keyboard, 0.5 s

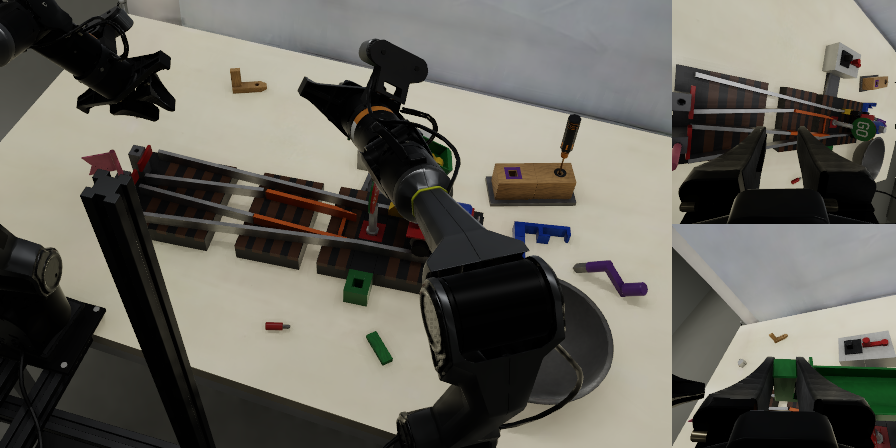R 17 667 748, -21 40 89, 85 52 -3, 18. L -255 753 823, 56 81 19, 83 -56 -6, 28. Camera 960, 0 78 63, 100 0 0

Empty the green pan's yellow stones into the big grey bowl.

R> d54 f7 s1 k6 e11 j4 x18
